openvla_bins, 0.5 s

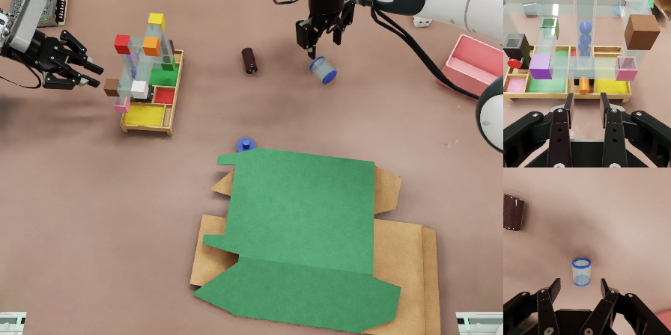R 168 -274 937, 12 56 82, 83 -51 23, 71. L -336 -196 873, 77 32 55, -8 91 -42, 32. Camera 834, 1 -40 -92

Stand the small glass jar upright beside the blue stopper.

128 128 128 128 128 128 206 134 133 137 128 128 128 92
